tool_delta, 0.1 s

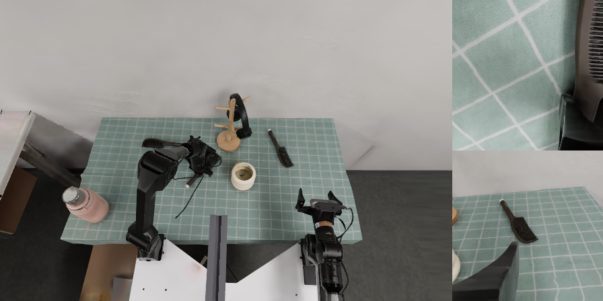R 329 889 295, 6 35 94, 100 3 -8, 100. L -113 1086 457, -4 100 -6, 81 0 -59, 20. Camera 1099, 1 88 47, 100 -1 0

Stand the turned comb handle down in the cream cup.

R500500500 L497507474500503503488
